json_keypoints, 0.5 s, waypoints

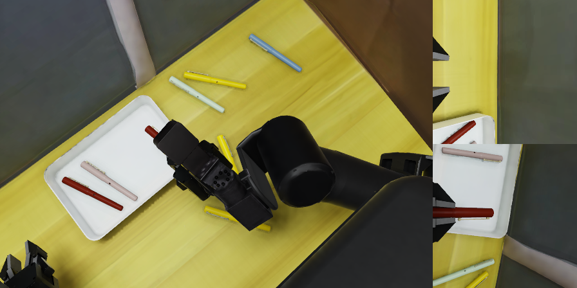R 329 -3 128, 67 10 -74, 19 -98 4, 12. L 357 322 115, 71 -1 -71, 0 -100 1, 31. Camera 169 37 857, 17 -14 -98, -63 -77 0
{"right": {"points": [248.3, -14.6, 216.3, 325.5, 13.1, 127.3, 331.5, -18.2, 128.5]}, "left": {"points": [272.5, 322.7, 199.4, 357.2, 296.3, 114.7, 357.5, 347.0, 114.3]}}

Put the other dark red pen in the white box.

{"right": {"points": [299.4, 100.1, 158.5, 372.8, 136.5, 70.2, 379.4, 117.6, 70.2]}, "left": {"points": [272.5, 322.7, 199.3, 357.3, 296.5, 114.8, 357.5, 346.7, 114.4]}}
